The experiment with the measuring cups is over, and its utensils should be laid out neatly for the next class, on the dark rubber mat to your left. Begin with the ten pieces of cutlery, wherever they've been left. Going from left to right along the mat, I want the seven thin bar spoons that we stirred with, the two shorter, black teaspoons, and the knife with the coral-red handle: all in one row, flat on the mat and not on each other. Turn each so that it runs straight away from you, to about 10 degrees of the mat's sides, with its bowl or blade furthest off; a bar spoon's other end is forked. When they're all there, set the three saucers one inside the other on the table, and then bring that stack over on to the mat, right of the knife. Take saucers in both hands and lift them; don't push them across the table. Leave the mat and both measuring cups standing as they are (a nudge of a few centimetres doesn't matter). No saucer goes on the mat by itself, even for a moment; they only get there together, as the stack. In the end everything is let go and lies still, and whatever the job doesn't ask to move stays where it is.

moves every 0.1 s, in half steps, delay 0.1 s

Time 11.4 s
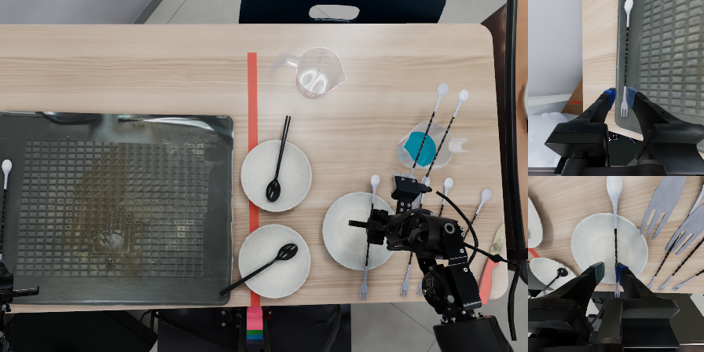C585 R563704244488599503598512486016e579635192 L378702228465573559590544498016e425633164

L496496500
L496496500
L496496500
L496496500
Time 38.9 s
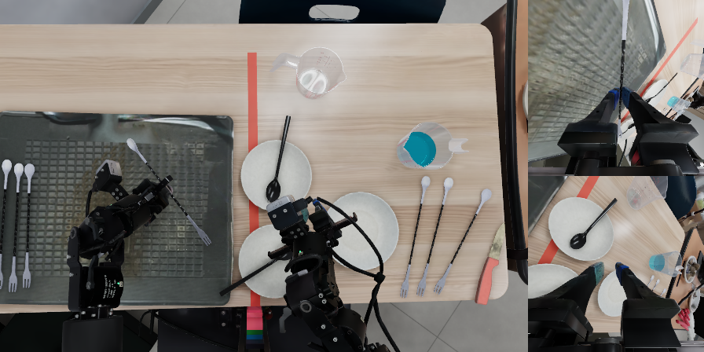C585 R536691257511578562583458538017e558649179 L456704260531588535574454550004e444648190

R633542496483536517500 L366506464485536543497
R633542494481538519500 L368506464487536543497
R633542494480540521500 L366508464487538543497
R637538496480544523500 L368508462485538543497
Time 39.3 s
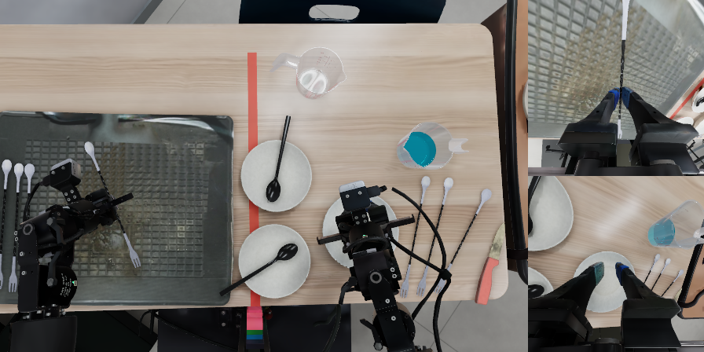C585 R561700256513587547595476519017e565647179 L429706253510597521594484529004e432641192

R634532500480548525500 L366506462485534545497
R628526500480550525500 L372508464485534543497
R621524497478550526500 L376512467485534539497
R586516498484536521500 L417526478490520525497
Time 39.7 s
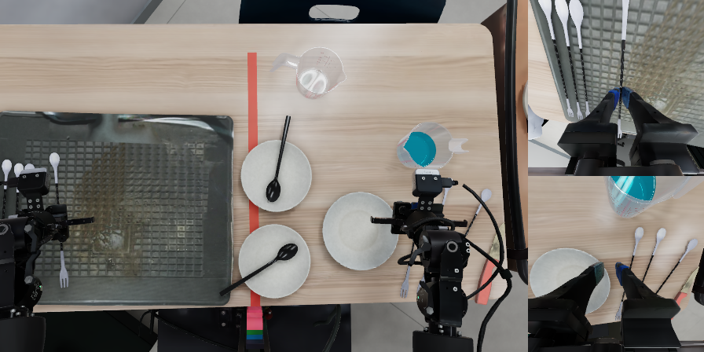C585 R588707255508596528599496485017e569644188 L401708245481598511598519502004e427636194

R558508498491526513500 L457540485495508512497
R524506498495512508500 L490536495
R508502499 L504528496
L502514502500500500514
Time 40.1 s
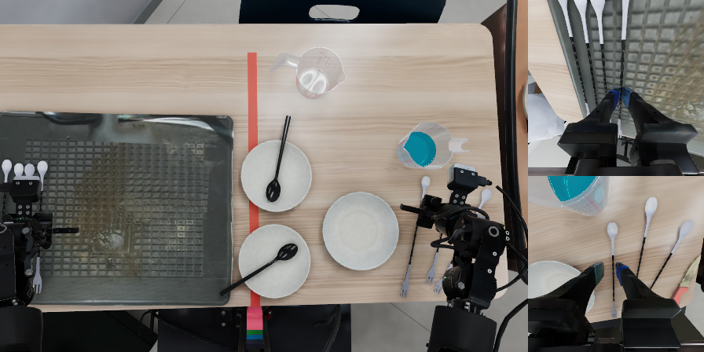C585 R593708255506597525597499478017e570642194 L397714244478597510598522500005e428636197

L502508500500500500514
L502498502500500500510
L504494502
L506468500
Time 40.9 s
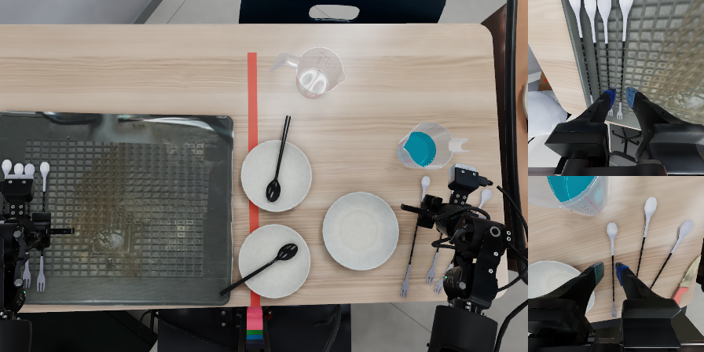C585 R593708255506597525597500478017e570642194 L398703244478597510597522499016e424633192

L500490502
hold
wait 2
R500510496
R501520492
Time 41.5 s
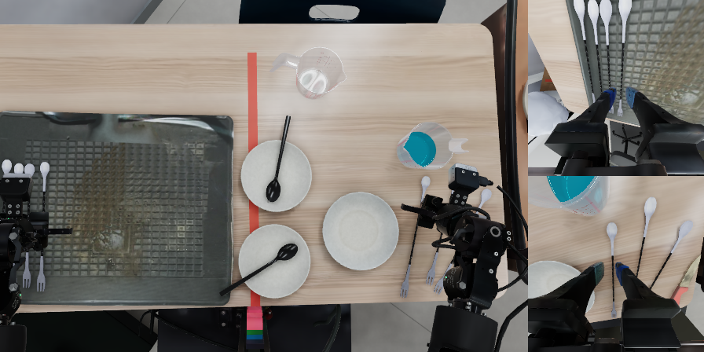C585 R593708255506597525597500477017e570641194 L399702244478597510598522499016e423633191

R499538488498498500500 L516498503502504500500
R497552488 L534496505504508502500
R493548491 L577492512510516505500
R488538495 L607488516514524505500
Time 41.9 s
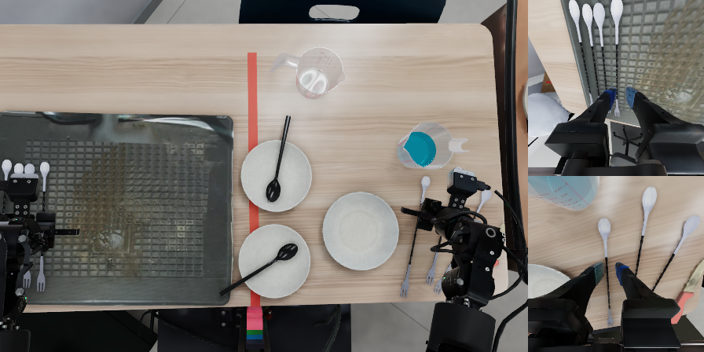C585 R595715253507597525597499477017e570641196 L405701245476596514597525497016e423634188

R492520497498496500483 L631484518514530503500
R492508497498496500483 L641482517514532503500
R494486498498498500494 L647476515516534503500
R494468498 L645472513516532501500
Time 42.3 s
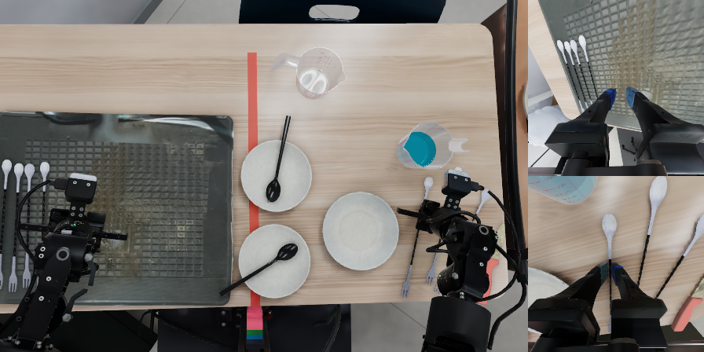C585 R593715253505597524598500479003e569642196 L433696249476592531592532479016e426638186

R453456507503508510500 L644468511514532499500
R419450510506518521500 L642462511514532499500
R380464527510522529497 L639452513516532499505
R359482538510524533497 L642452509516532499505
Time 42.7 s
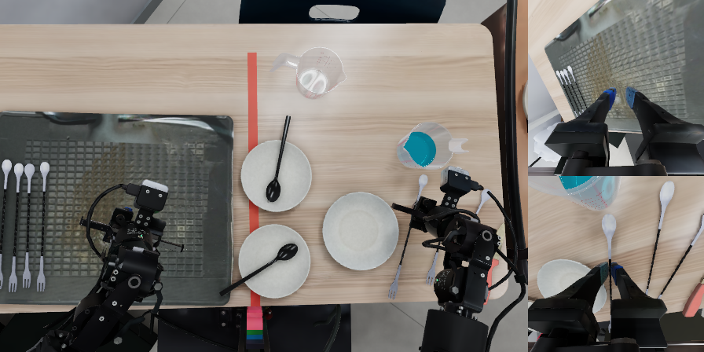C585 R581707256498596527594511467003e565644193 L456689251481588543587535465018e432642189

R356490549507526535497 L642460509518534499500
R365492558505526535497 L644470507518538499500
R367486568507526535497 L644490505520540503500
R369484566507528535497 L644506505524542506500
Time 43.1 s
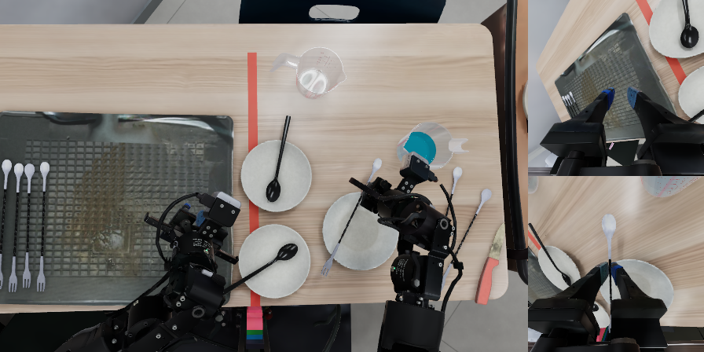C585 R554705267481592534580534451003e553648196 L484683253492581558576543451021e444647193

R369486556509528537497 L632532502523542508500e575524496
R372484551511528535497 L620546501523540508500e571520491
R405490531508520527497 L583548492514528507500
R432492519505512518497e480500502 L553536494510518507500
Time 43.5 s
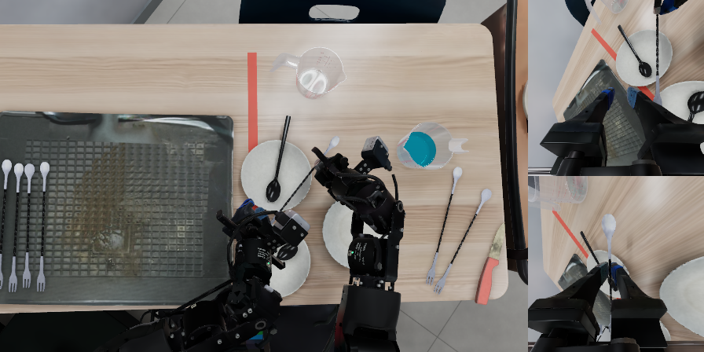C585 R530702277468583545560555442003e542648201 L507690254505571570559554440021e455651194

R471498508501508508497e500500500 L524516500508508505500
R490500499 L512506497
L506498500
L508498501
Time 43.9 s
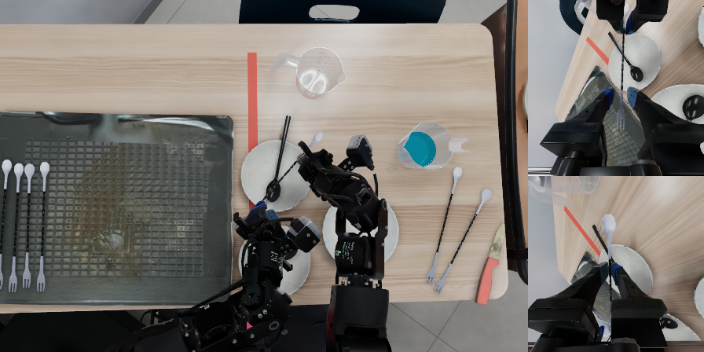C585 R527702278466582547556558440003e540648201 L509692254506569572556557441021e458651194

R498504498 L508498501
R498504498 L506498500
hold
hold
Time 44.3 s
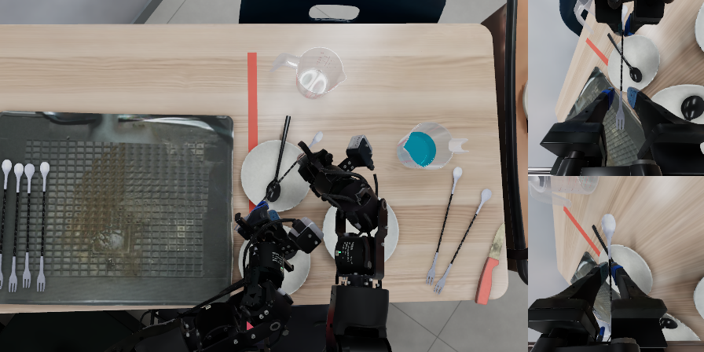C585 R527702278467582547556557440003e540648201 L509692254506569572556557440021e458651194

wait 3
L492514503498502500500
L483528509496504500500
L477536514
L474538522
L483522517500498502479
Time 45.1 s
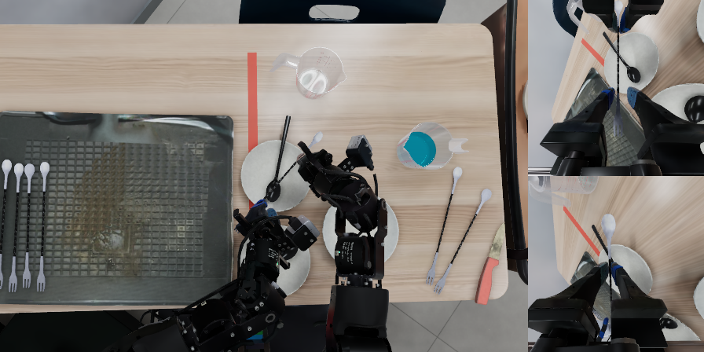C585 R527702278467582547556557440004e540648201 L508698256509570571554556438021e458651194

L487508509500498502479
L496500504500498500491
hold
L498498504
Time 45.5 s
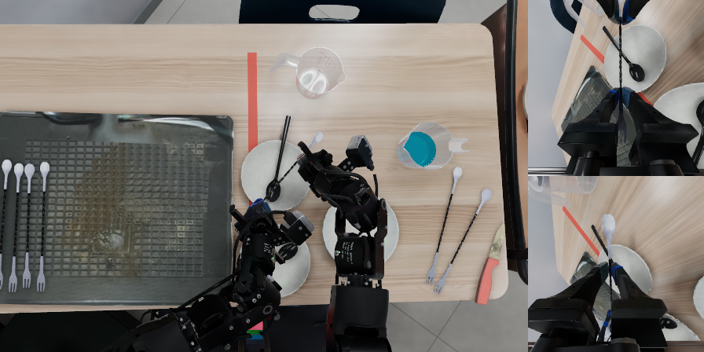C585 R527702278467582547556557440003e540648201 L507699257508570571554557438004e458651195

L498498504
L496500504
L496500502
hold
hold
R500500498500500500514
R500498500500500500514
R500500498500500500510
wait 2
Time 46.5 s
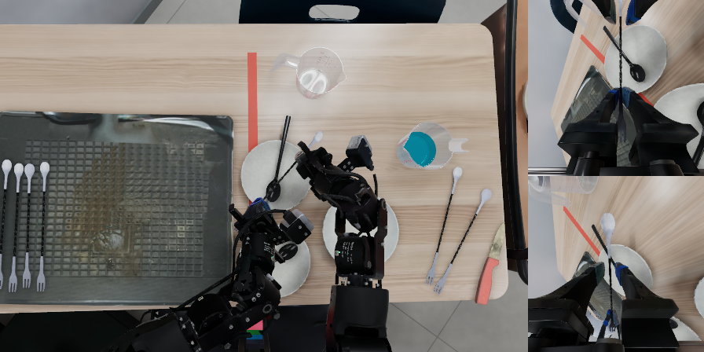C585 R527702278467582547556557440016e540648201 L507699257508570571555557438004e458651195

hold
hold
R509486493
R517472485
R559476466505496486500 L486502495498498498497
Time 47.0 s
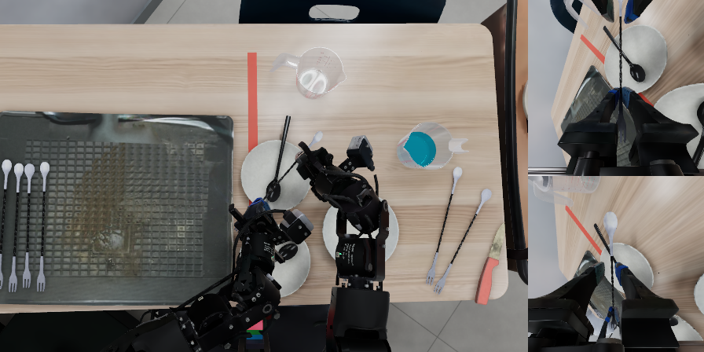C585 R529698276466581547556558441016e542649196 L506699257508570571555556438004e456651194

R594484447510492473500 L471502492498494496497
R619504433513492461500 L433506485499486488497
R619514433515488457500e564504417 L406510473497480482497
R624522431515488457500e562494416 L380512469497476482497
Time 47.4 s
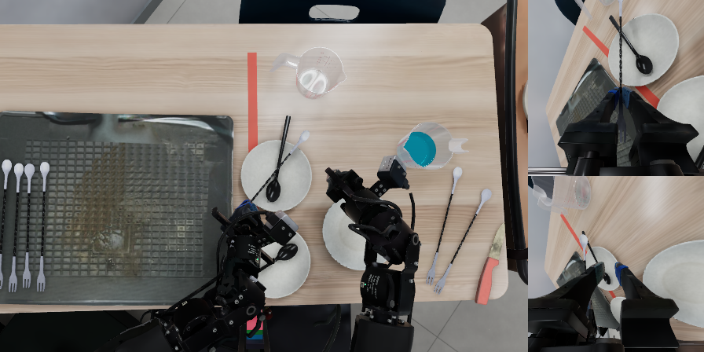C585 R548698266482583553571548449016e550651185 L495700254507570571564552443004e448649189

R624522431515488457500 L380508469498476480497
R620522429513490459500 L376508469498474480497
R626520429513490457500 L374508468498474480497
R626520429515490457500 L374508468498474480497e445456436
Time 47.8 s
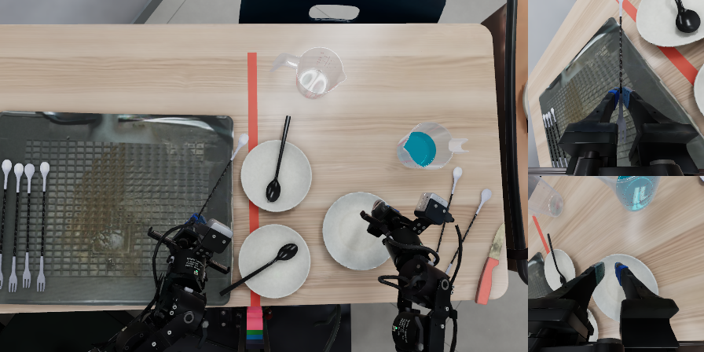C585 R573701253501578563587530461016e560648170 L470702248506571570580538455004e433643178

R626522427513490459500 L372508468498474480497e454454438
R620526425509490461500 L372510468498474480497
R616522430511490461500 L370510468497474482497
R584518446506494472500 L368512466497474484497
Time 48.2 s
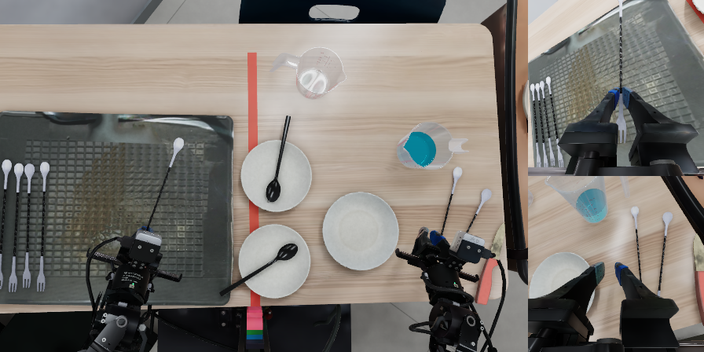C585 R597704241517566573595507471016e566643161 L446704242505571570593523471004e424634169

R557516460501498482500 L368512466497476484497
R527506484501498492500 L368512466495476482497
R513502493 L366512466495474484497
R504500498 L372516468497474486497
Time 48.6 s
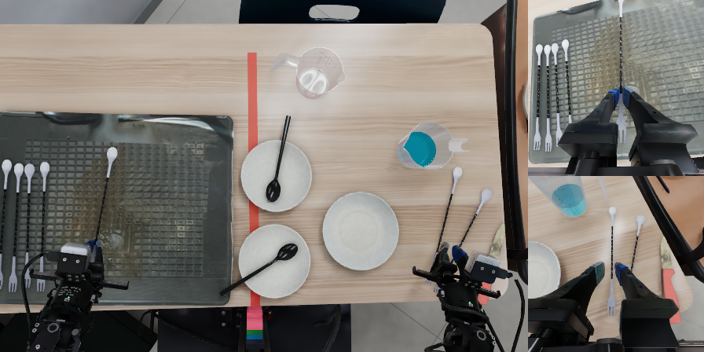C585 R603706236521565573596500472016e568641160 L418707235504572569599506489004e419627166

L380520469497476486497
L421532478497484492497
L458536495500492498497
L496536496
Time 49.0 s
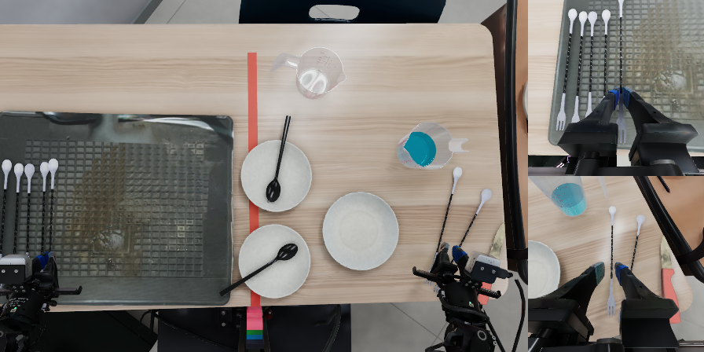C585 R604706236521565573596500472016e568641160 L404712232502572569600500498004e420629168

L500530494
L500516496500498500514
L502508498500500498514
L504500498500500498510
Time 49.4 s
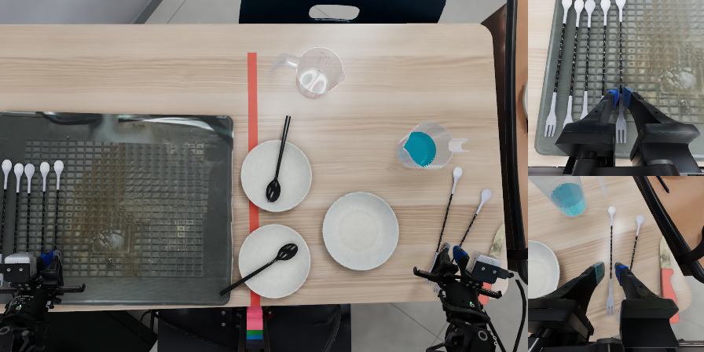C585 R604706236521565573596500472016e568641160 L404715231501572569600500498015e422632169

L504496496
L503468490
L499444482
L499440486
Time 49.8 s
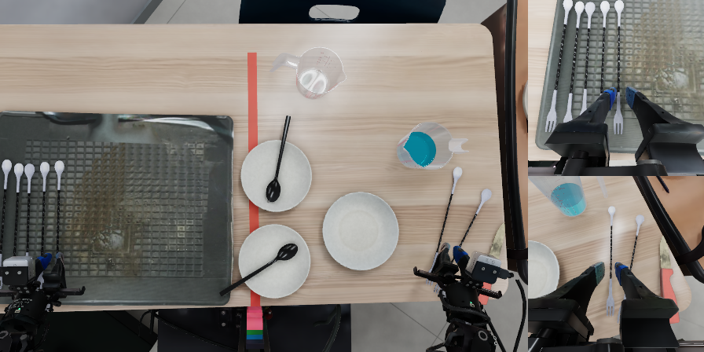C585 R604706236521565573596500472016e568641160 L404709230501572569600499500016e420628167

L505452488
L505476490
L502492496e501496490
Le505504492
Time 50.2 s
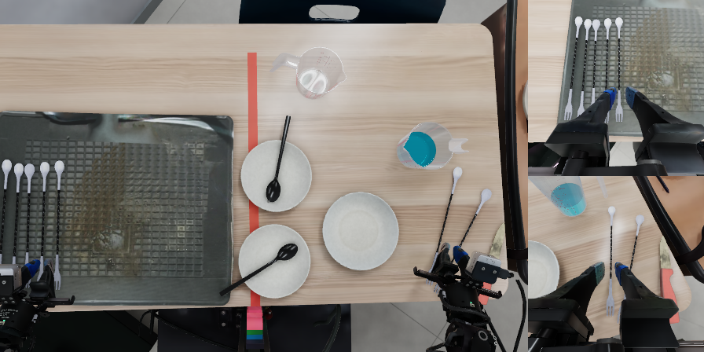C585 R604706236521565573596500472016e568641160 L404702229501572569600500498016e416620165

hold
L504504494
L504504494
L502502496
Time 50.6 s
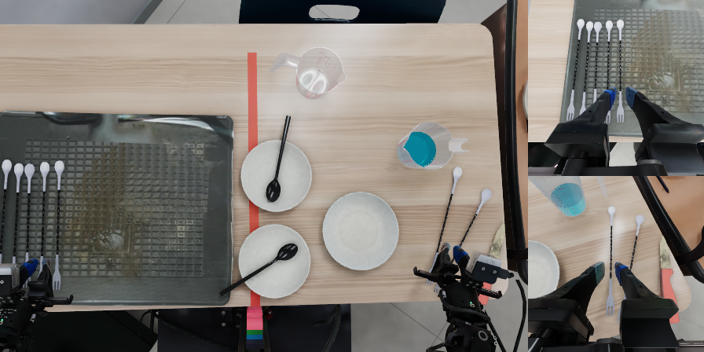C585 R604706236521565573596500472016e568641160 L404702229501572569600500499016e416620164

hold
hold
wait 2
R498510500
R498522500
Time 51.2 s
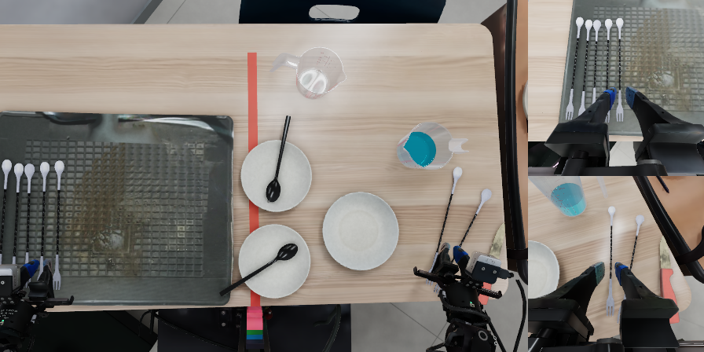C585 R605707235522565573596499472016e568641161 L404703228501572569600500498016e416620164

R496538502
R494548504
R494544502500498502500
R492536501
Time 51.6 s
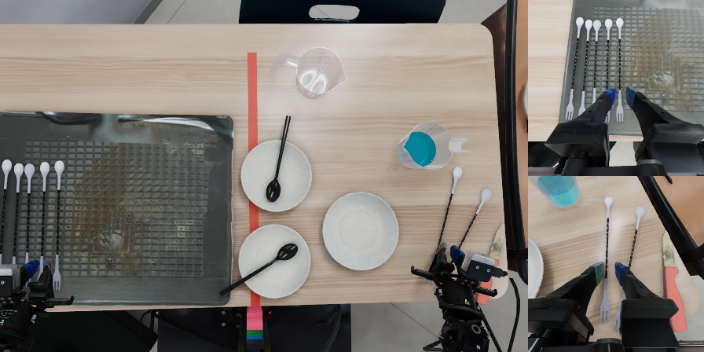C585 R605714236522564573596499472016e568643166 L404703228501572569600500499016e416620164

R492522501500500502484
R492510501500500502484
R490510495498500502495
R490510495
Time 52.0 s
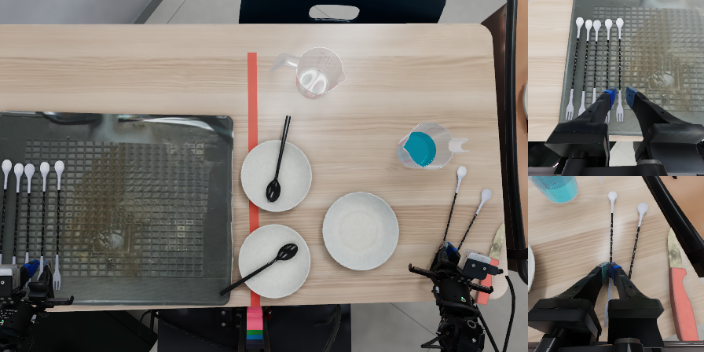C585 R606715237522563574596499472000e568644168 L404702228501572569600500499016e416620164

R490510495
R488510495
R490490495 L516500505496500498500
R490472495 L529498510494498494500
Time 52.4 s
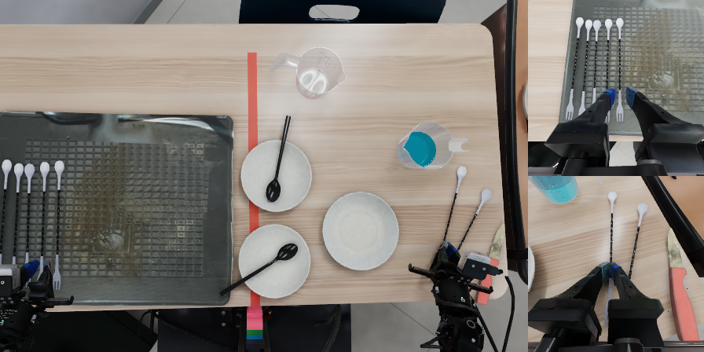C585 R605715236522565573596499473000e567643166 L405703228502573568600499498016e416621164

R459456479501490492500 L562492529493496487500
R430446469507482481500 L585490541489494481500
R391464462506472474500 L610486552490494475500
R374478466506468470500 L618484555488492475500
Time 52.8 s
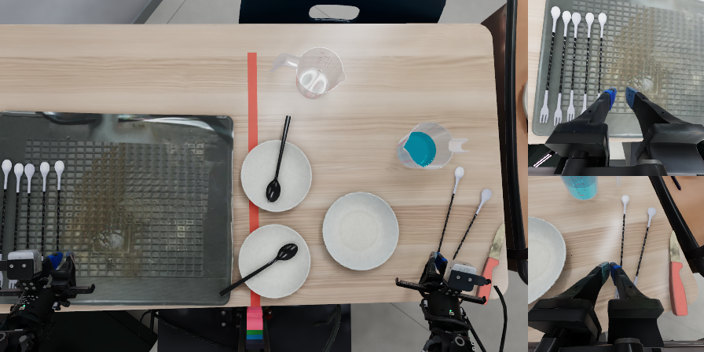C585 R588708229520562576598484487000e563640154 L423702236508579561599486505016e418624166

R363478504508468475500 L626488552486494473500
R367474536508472477500 L624486555488494473500
R376466571510474479500 L622486555488492473500
R381464585509474483500 L624488553486492471500e551568544
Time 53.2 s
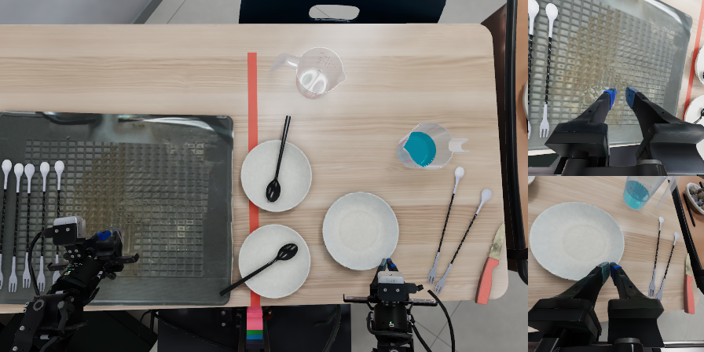C585 R565706233516559579595468505000e557641150 L444700244518583553595471513016e423633171

R383464587509474481500 L624488553486494471505e558566551
R382468581508474479500 L622488555488494473505
R374472573508474479500 L618488553488492475500
R372474569508474479500 L619490549486492473500
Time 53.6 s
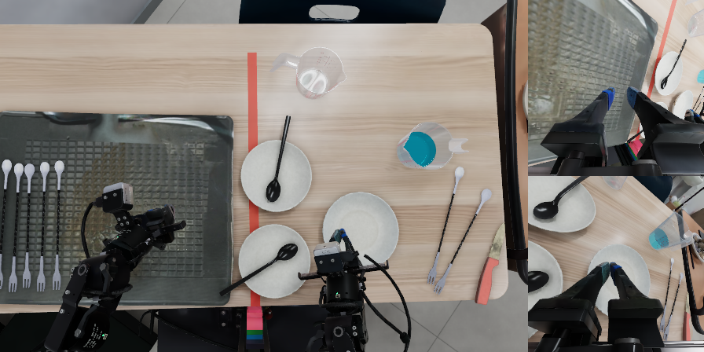C585 R541701248509554583586453521000e551647159 L469698255532582547586454522020e434644182

R376482555504474478500 L619490547484494473500
R380482549504474476500 L619490545482494475500
R413488534503480482500 L613488543484494475500
R442490524503486490500e493508542 L607490538486494477500e584508550
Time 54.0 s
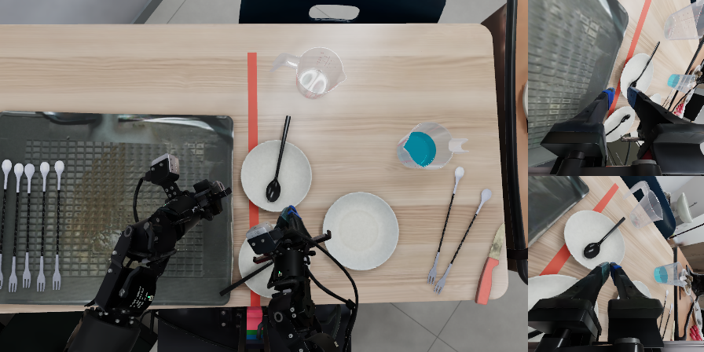C585 R516698257503552585572440535000e544651169 L493695264546579540575441531020e448649194

R477498510500494496500e512504529 L574496526489494485500e566504533
R495496508 L549496518491496487500
R510498505 L513500511494496496500
R506498504 L500500506
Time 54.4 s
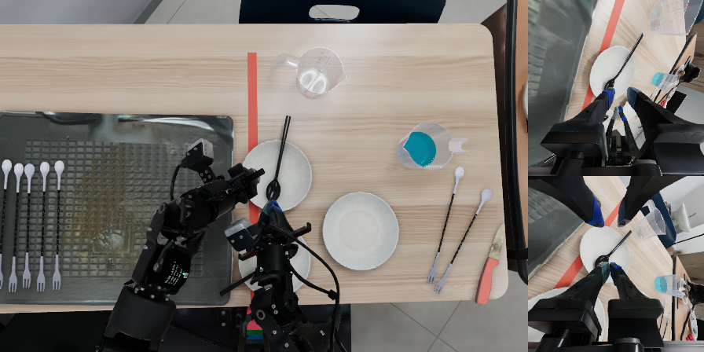C585 R513698258501553585570439537000e543652173 L504695268551578536569438536020e458649199

R506498504
R504498502
R504498502
hold
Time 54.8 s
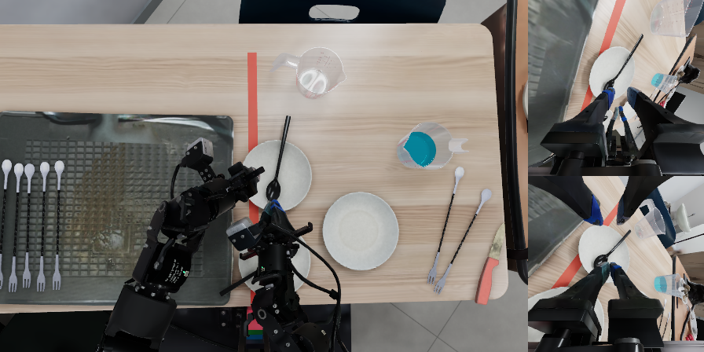C585 R514698258502553585570439537000e544652173 L504694268551578536569438537020e458649200

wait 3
R514502497498504502500
R530502496496508506500
R567506491487518511514
R596512483479526516506
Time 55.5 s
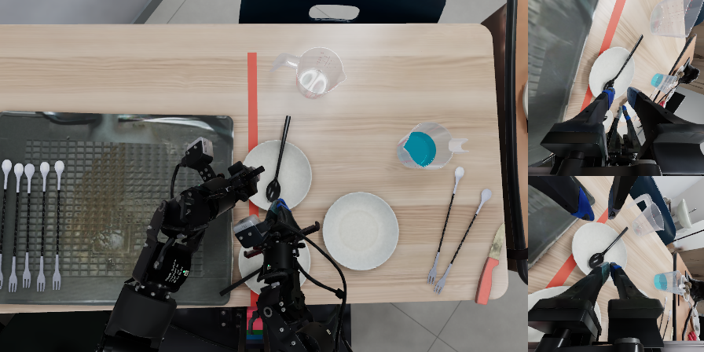C585 R520698258504556583575444534003e547651172 L504694268551578536569438537020e458649200

R618512479477532518500e552488482
R622510479476534520500e551486484
R624510479476534520506
R624508479476534520507
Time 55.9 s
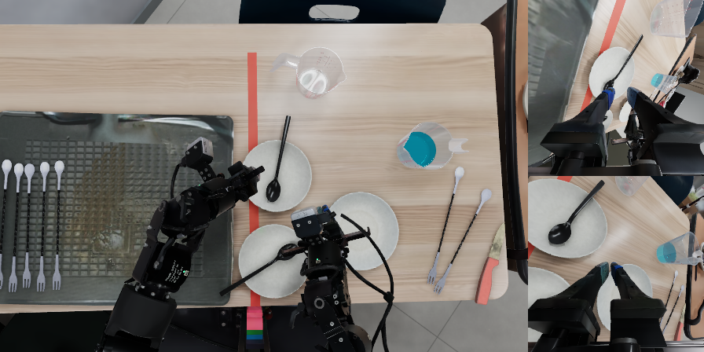C585 R544701255512571569590462523004e556649170 L504694268551578536569438537020e458649200

R626510477474534520507
R628510480476534520500
R628510480477534518506
R630512478475534518500
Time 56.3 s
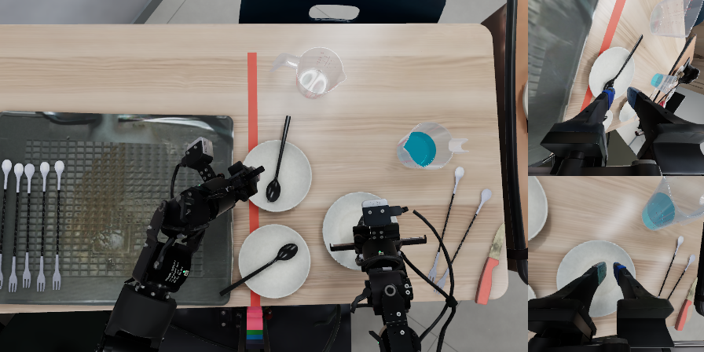C585 R569704250514584552598480505013e563647171 L504694268551578536569438537020e458649200

R628510484476534520506
R628510482474534520500
R620510481476532520500
R614508482479532518500
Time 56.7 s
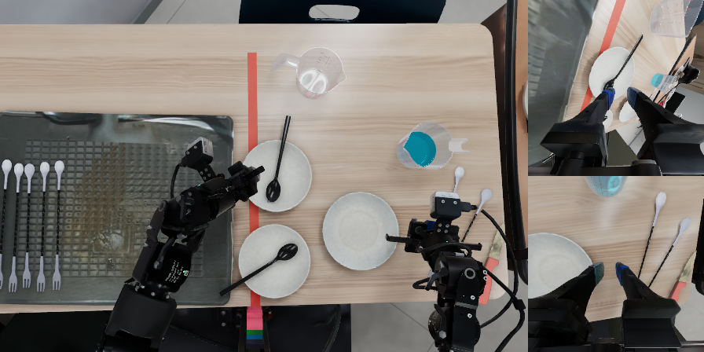C585 R594706246510594534599495485018e570644179 L504694268551578536569438537020e458649200

R579508484483524513500
R549506490489516509500
R519506493494506506500
R506504494
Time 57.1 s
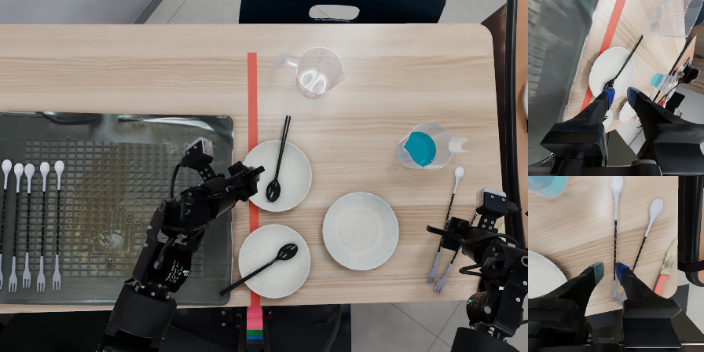C585 R606707245508596525596499473018e574640187 L504694268551578536569438537020e458649200

hold
R498502498
R498502498
R498502496
R498502496
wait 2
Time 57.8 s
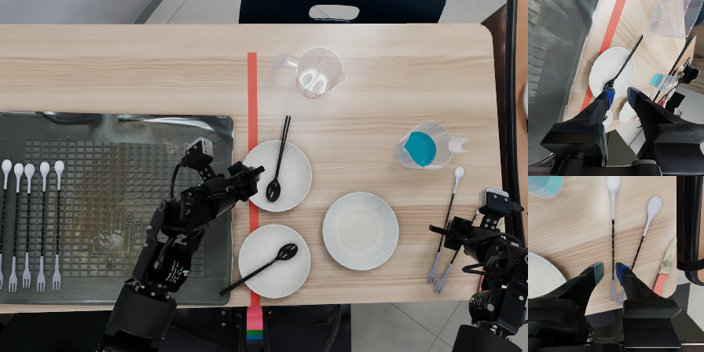C585 R606707244507597525596499473018e574640188 L504694268551578536569438537020e458649200

R502520496
R505540492
R501548492500502502500
R496548496
R492536499
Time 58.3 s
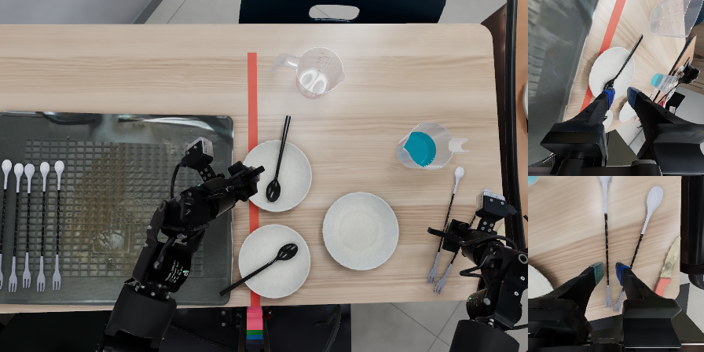C585 R608715243508596525596499473018e574640191 L504694268551578536569438537020e458649200

R494524500
R496510502500502500482
R492506499498502500482
R492506499498500502493
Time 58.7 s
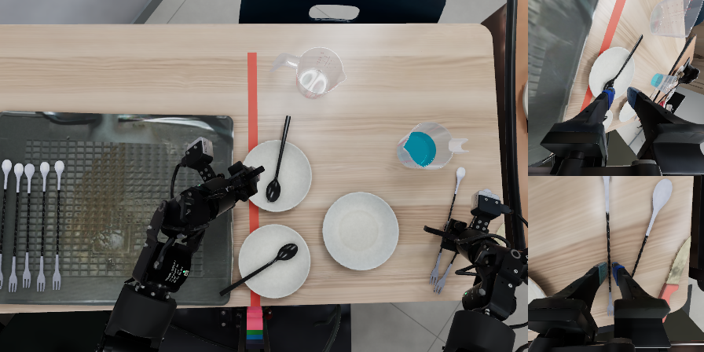C585 R608717244509596525596499472004e573639194 L504694268551578536569438537020e458649200

R494506496
R494506494
R494506496
R494504496
